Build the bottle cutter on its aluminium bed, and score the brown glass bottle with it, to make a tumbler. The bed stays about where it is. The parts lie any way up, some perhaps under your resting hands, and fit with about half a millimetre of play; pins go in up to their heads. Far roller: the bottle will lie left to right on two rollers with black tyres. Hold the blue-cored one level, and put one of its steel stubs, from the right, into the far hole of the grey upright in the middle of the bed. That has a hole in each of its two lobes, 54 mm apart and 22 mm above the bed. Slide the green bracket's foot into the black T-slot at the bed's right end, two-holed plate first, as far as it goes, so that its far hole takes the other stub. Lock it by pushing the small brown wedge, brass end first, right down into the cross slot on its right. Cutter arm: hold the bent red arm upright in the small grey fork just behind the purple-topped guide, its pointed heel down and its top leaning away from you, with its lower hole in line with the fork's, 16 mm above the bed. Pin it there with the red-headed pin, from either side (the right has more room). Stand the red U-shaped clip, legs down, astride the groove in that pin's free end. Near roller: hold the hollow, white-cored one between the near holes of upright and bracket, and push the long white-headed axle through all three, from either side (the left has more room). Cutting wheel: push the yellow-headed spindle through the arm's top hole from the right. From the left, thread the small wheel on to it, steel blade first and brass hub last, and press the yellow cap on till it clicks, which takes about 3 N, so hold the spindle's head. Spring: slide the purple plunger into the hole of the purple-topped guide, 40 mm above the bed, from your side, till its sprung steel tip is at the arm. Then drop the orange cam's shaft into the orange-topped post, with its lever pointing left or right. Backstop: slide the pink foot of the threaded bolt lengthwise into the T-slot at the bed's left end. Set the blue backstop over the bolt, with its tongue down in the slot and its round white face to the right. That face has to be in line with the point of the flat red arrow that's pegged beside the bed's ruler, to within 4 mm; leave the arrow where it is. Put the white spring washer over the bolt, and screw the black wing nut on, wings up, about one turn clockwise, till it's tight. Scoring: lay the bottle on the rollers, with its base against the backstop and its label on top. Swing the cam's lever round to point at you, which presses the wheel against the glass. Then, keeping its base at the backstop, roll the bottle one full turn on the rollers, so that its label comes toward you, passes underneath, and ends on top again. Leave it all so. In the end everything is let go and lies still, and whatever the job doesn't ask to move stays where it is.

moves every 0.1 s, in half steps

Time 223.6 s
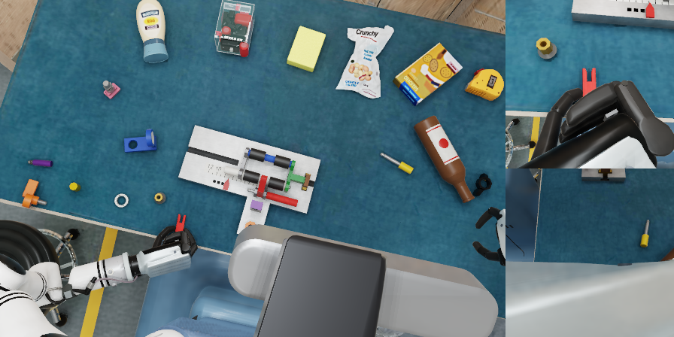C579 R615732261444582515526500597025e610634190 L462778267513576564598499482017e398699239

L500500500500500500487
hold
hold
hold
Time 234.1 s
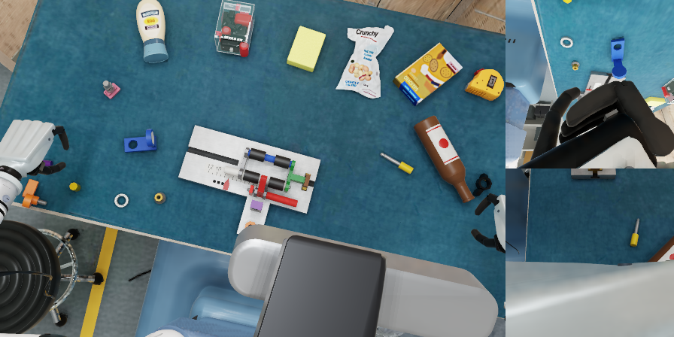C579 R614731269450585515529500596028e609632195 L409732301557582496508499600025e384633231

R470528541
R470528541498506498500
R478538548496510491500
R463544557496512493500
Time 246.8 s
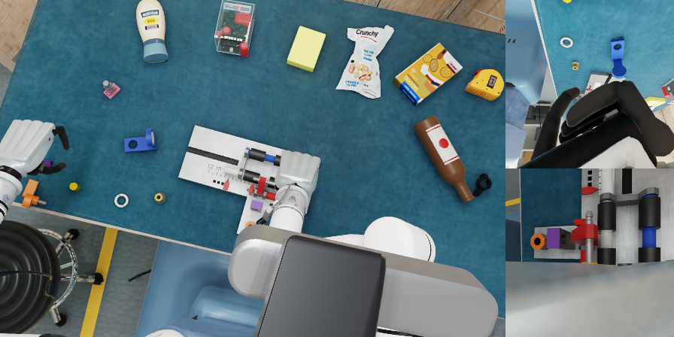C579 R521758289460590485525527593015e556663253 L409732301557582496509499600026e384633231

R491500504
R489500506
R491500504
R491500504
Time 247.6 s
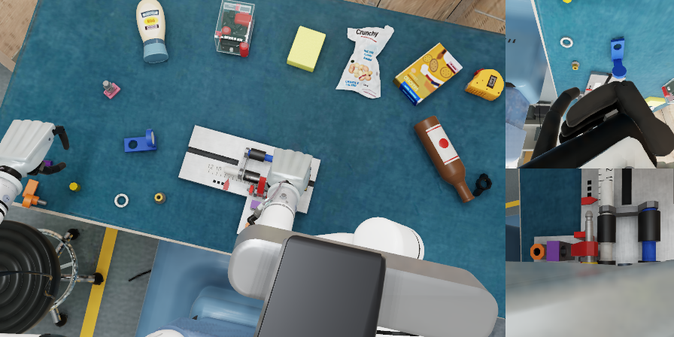C579 R517758290460591485526527593015e553663253 L409732301557582496509499600026e384633231

R491500504
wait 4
R502500500
R503500497
hold
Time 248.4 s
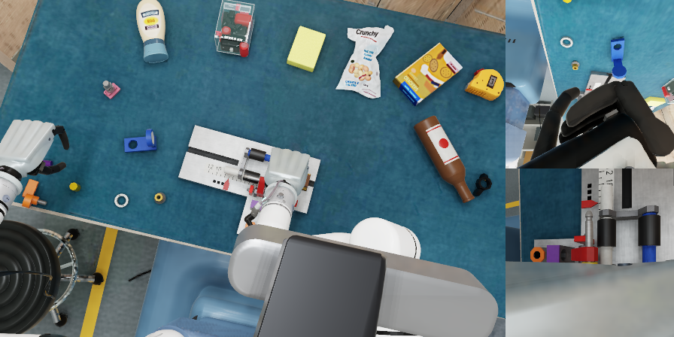C579 R516758291460591485525527593015e552664253 L409732301557582496509499600026e384633231

hold
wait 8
L503478497
L507458496
L534496487507516513511
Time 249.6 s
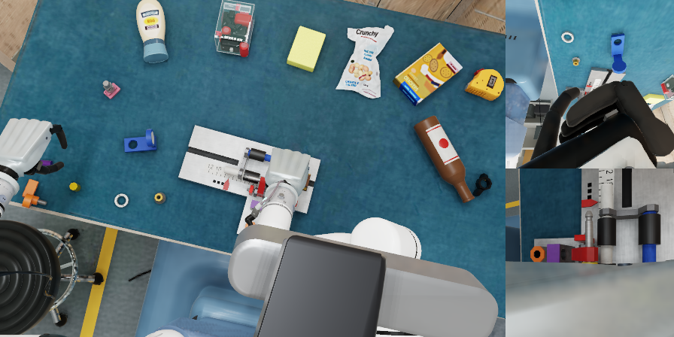C579 R517758290460591485526527593015e552664253 L410729300554584496511498599027e385631230

L560544475513530524511
L571564468516536525508
L560558475521540530505
L555554478522544534500
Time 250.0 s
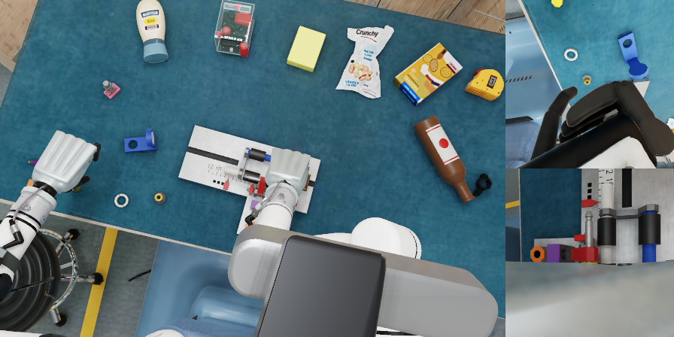C579 R517758290460591485526527593015e552664253 L422740295531595495539491591033e381644234

L551554479522546534500
L551554479522546536500
L550556477520546537500
L554558476519542533500
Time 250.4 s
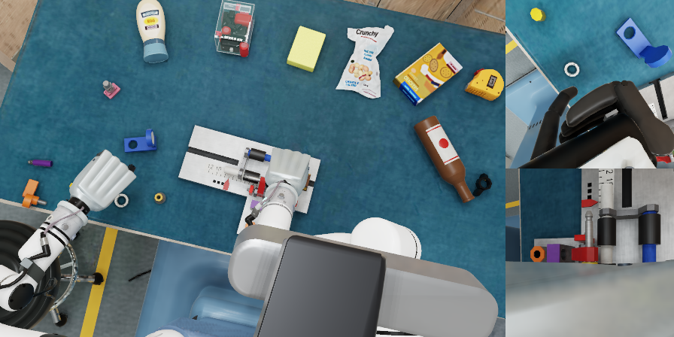C579 R517758290460591485526527593015e552664253 L431751291503600506569494572033e381658237

L552562476519540533500
L539556481513528522500
L524548489507518513500
L509526496504508507500
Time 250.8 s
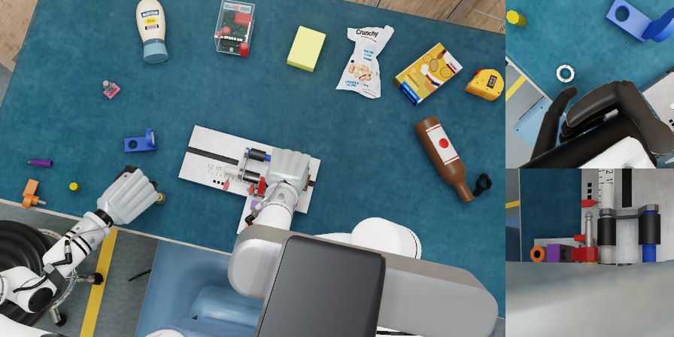C579 R517758290460591485526527593015e552664253 L438761288490598515581499558033e382669239

L506508499
hold
hold
L520512496
L540522494
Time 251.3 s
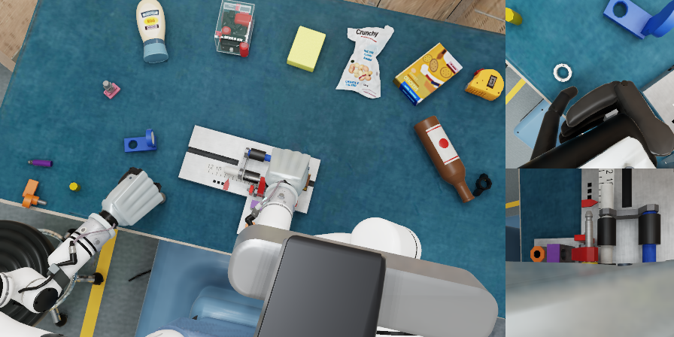C579 R517758290460591485526527593015e552664253 L440763287489598515582500557033e383672239

L551528491
L545526492
L536524494
L520524498
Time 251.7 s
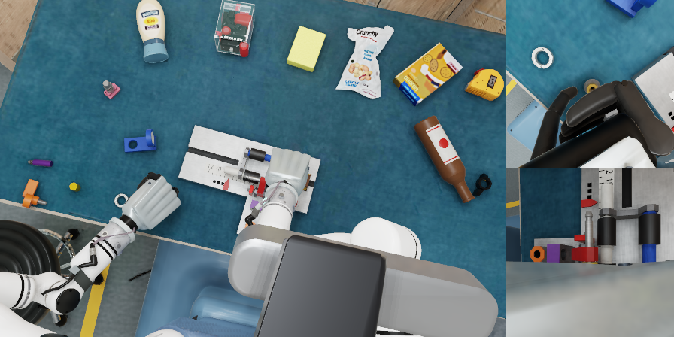C579 R517758290460591485526527593015e552664253 L448768286490598515582500557033e386681240

L508524500
L502522500
L504518499
L504510499
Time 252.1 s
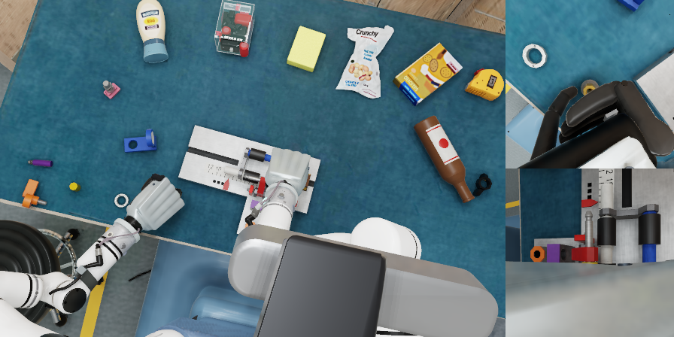C579 R517758290460591485526527593015e552664253 L449772286490598515582500558033e388684240

L502510500
L500512500
L500516500
L500514500
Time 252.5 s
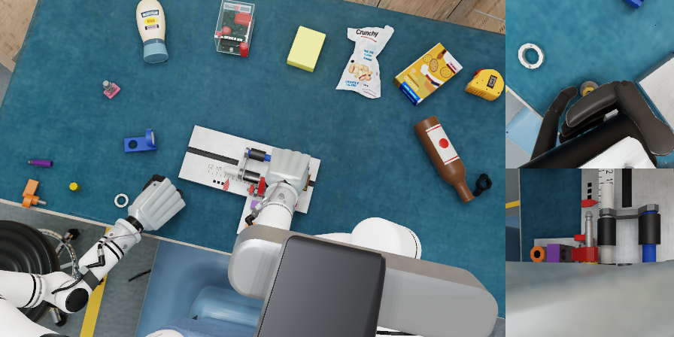C579 R517758290460591485526527593015e552664253 L449775286490598515582500558033e388686239

L500508500
L500502500500502500465
L502500500500502500465
L500500500500500500487
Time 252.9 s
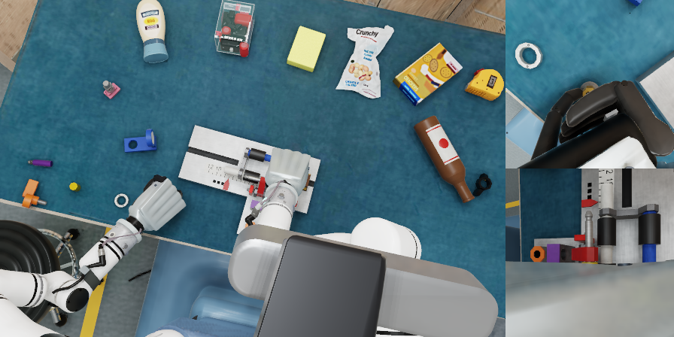C579 R517758290460591485526527593015e552664253 L449776286490598515582499557017e388686240

L498500500500500500487
L498500500500500500487
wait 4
L500474500
L502448500
L513422503488494480490
L520408506475486460490
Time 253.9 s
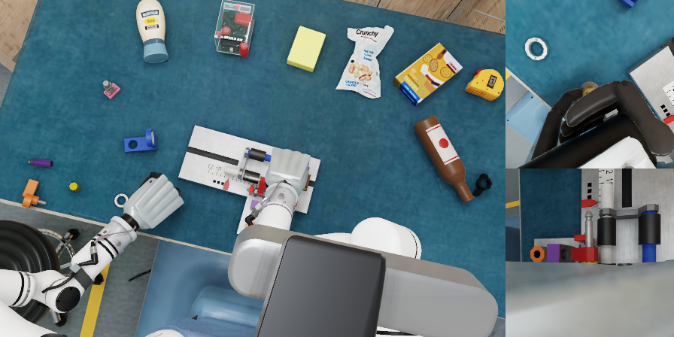C579 R517758290460591485526527593015e552664253 L451765285500600507580495560017e386678241

L530418516473484453490
L543440519471484449490
L553464519468486448490
L558478522470486447490
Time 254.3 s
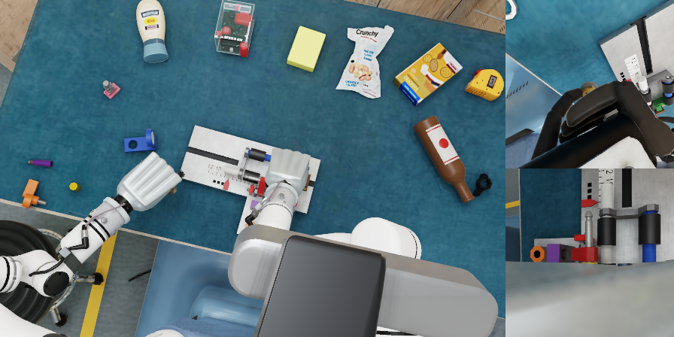C579 R517758290460591485526527593015e552664253 L460754289539591486566482573017e385670244

L558490522471484449490
L560494520470484447490
L561496519468484448490
L562500521471484449490
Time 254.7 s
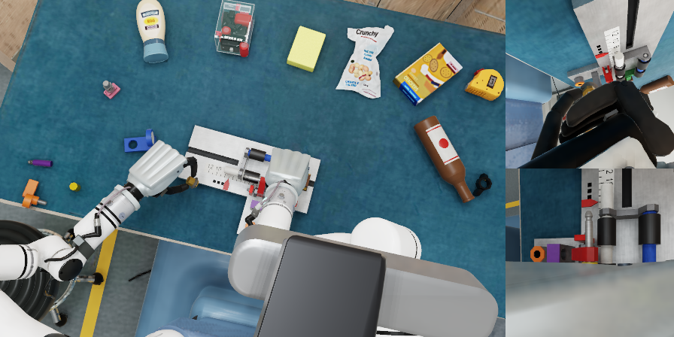C579 R517758290460591485526527593015e552664253 L472753292573563474548479585017e389678247

L567500525470484447490
L570502522468484446490
L577504524471484451490
L583506525474486456490
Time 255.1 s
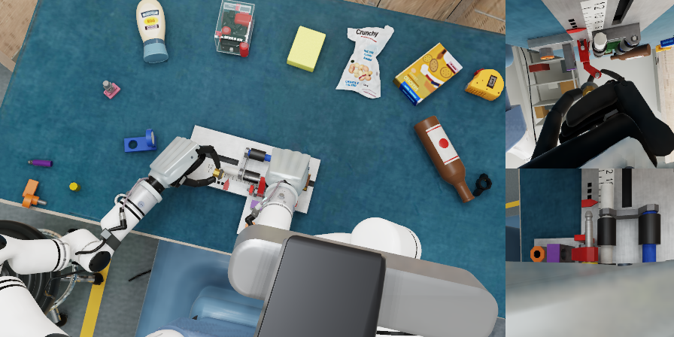C579 R517758290460591485526527593015e552664253 L487754297593526474530485594017e397690249

L561518516486492474490
L534534507496498493490
L519524502
L520506496
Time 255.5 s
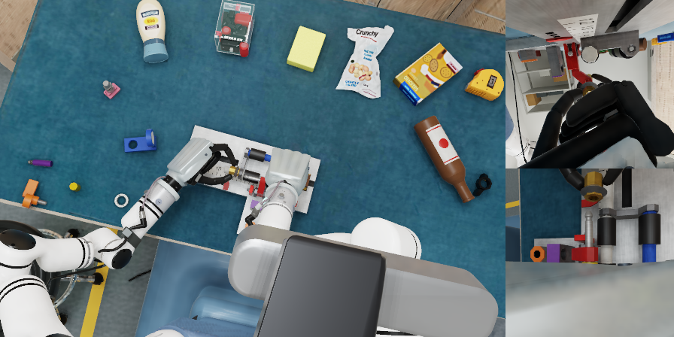C579 R517758290460591485526527593015e552664253 L493758298595518475527487595017e404698249

L514498497
L506498499
hold
hold
L503498495500496498490
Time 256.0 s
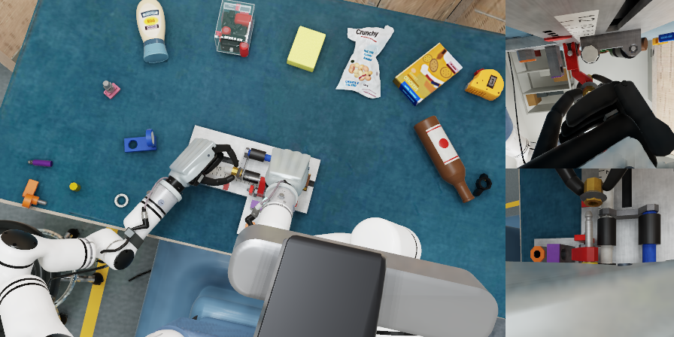C579 R517758290460591485526527593015e552664253 L494758298595518475527487595017e405698249

L502496489500492498490
L502496491500494498490
hold
hold
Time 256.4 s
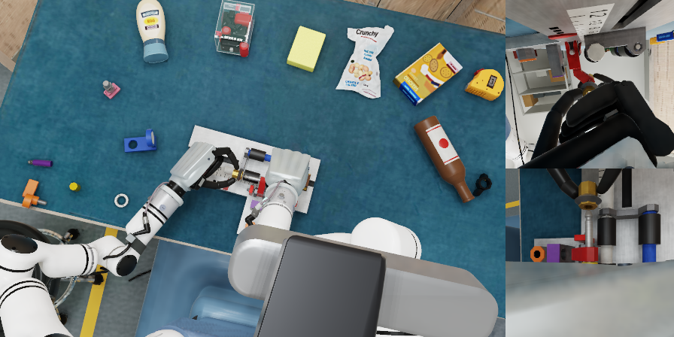C579 R517758290460591485526527593015e552664253 L495758297596518478524487596017e405699247

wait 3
L502498500
L506498499
L509500496
L509500496
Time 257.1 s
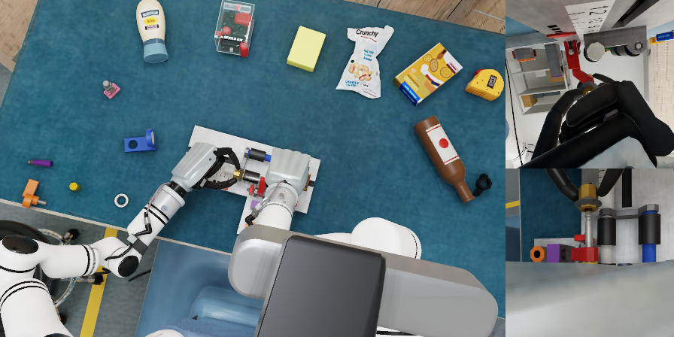C579 R517758290460591485526527593015e552664253 L496757296596518478524487596017e405700247

L510500498
L510500498
L510500498
L510498498
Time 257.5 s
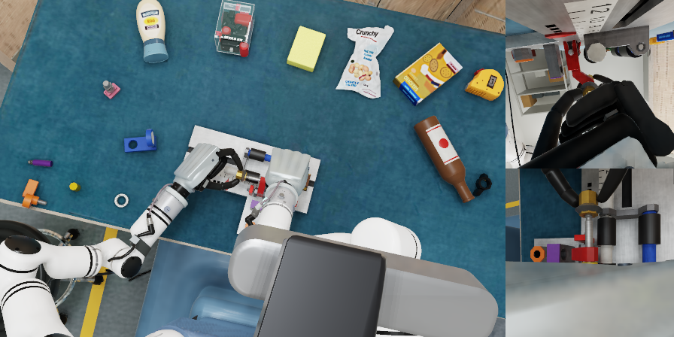C579 R517758290460591485526527593015e552664253 L497758296596518479524487596017e406701247

L512498497
L510498498
L506498499
hold
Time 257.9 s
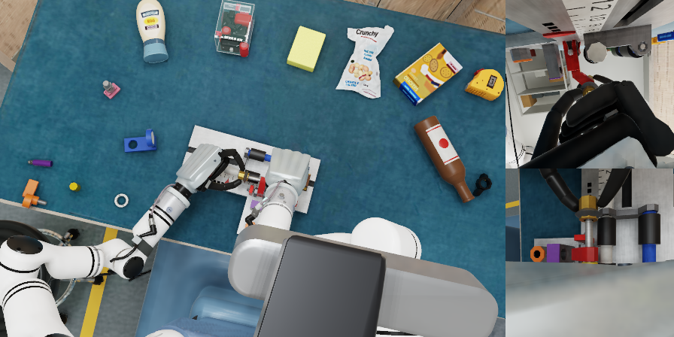C579 R517758290460591485526527593015e552664253 L498758296596518478524487596017e406701247

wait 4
L506498499
L510498498
L514498497
L513498495
